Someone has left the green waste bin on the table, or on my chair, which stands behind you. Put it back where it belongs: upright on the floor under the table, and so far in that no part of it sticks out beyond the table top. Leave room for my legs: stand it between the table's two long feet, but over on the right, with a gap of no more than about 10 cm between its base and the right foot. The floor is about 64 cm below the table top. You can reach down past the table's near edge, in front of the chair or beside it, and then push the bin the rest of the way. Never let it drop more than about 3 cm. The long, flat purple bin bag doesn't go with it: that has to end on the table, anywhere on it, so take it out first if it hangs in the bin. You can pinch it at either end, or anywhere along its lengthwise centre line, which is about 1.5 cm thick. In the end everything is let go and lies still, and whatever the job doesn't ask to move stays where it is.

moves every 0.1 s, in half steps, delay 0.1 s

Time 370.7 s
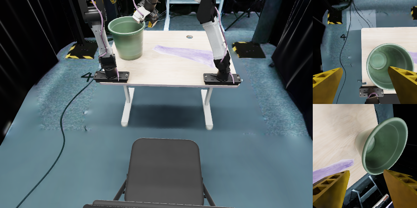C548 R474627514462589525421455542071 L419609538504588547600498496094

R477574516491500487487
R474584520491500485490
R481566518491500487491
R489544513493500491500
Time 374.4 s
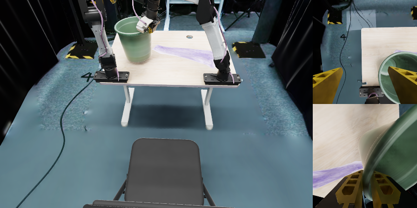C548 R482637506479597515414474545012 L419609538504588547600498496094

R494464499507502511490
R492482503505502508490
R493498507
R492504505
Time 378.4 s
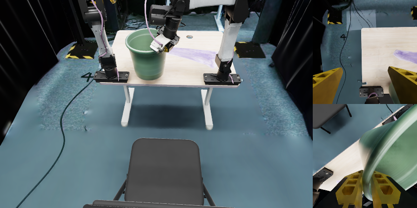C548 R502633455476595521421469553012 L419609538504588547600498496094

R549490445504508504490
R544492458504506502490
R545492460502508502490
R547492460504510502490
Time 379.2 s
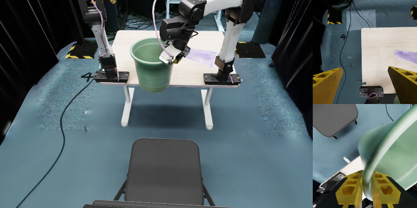C548 R511633432473595518421468551012 L419609538504588547600498496094

R546496452504510502490
R535496463504508502490
R533502467504512500490
R537508465504514500490
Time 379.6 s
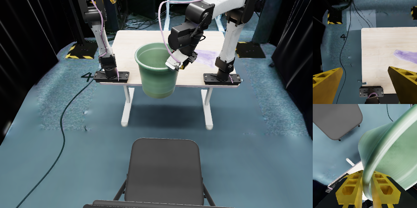C548 R516633422472595517421468552012 L419609538504588547600498496094

R545512460506516499490
R539510468506512499490
R532512481506516499490
R527512492506516499490
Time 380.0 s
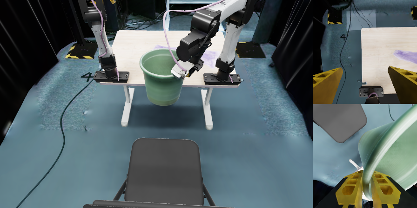C548 R522636413473595516422469554012 L419609538504588547600498496094

R528512496508516499490
R528514496510512497490
R524514502510512497490
R521512508510510497490
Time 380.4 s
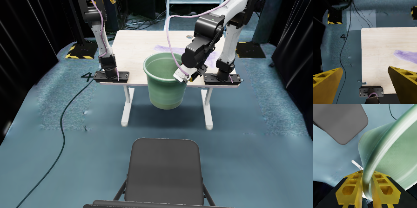C548 R525638408474595516425469559012 L419609538504588547600498496094

R521510510510510497490
R521510512510508497490
R521512512512506495490
R521514512512506495490
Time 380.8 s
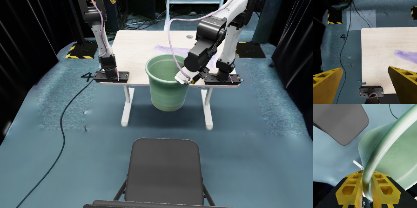C548 R527639406474595517427469562012 L419609538504588547600498496094

R518512517512506495490
R514510519512504497490
R512506523512504497490
R510506523514502497490
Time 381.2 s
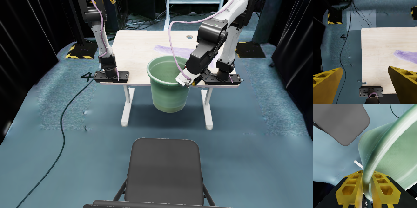C548 R528640405475595517428470563012 L419609538504588547600498496094

R510506525514502497490
R510506525514502497490
R510504525512500497490
R508502521512500497490
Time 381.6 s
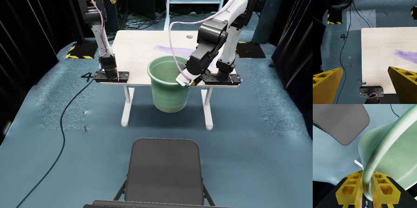C548 R528640405476595518428470563012 L419609538504588547600498496094

R503500516508500499490
R499498510
R498498504
hold
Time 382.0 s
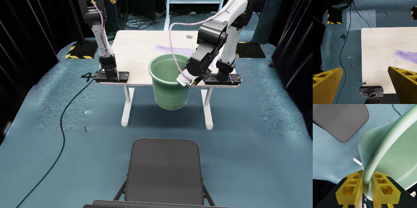C548 R529641407477595522428468562012 L419609538504588547600498496094

hold
hold
hold
R517522486502508500490
R534542475504518500490
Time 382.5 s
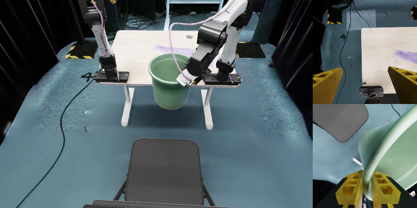C548 R529641408476595523429467562012 L419609538504588547600498496094

R532544475504516498490
R535552469502522498490
R537552465498528500490
R549560460496532500490
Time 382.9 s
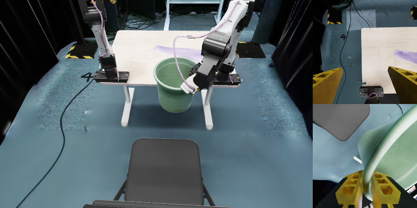C548 R535648404478593529434464566012 L419609538504588547600498496094

R543552464496528498490
R547554466496530496490
R549554466496534496490
R561564463495536494490
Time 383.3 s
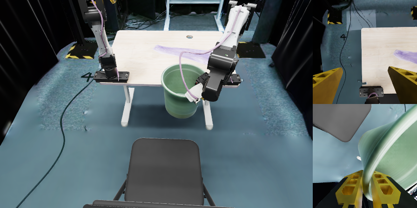C548 R541655399480593531441463572013 L419609538504588547600498496094

R554554471497530492490
R554556473497532492490
R554558475497534494490
R564568474499536492490
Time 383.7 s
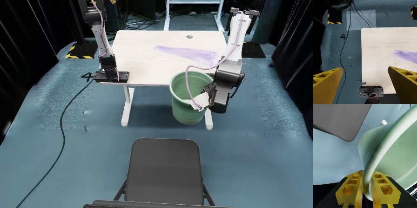C548 R548664394484593533450464579013 L419609538504588547600498496094

R557558481499530492490
R555560483499532492490
R553564485499534492490
R559574485501536492490
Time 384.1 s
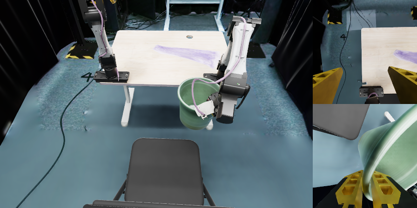C548 R555673391489593534461464585013 L419609538504588547600498496094

R553564489503530490490
R550566494503530490490
R546570496501530492490
R548582500503532492490
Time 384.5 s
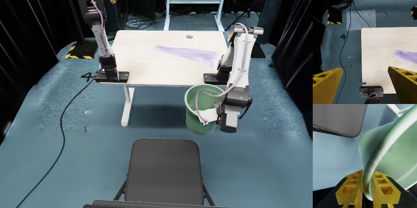C548 R561683388494593535472465589013 L419609538504588547600498496094

R545570504503526492490
R537572507501526492490
R531574511501526492490
R529586513501528492490
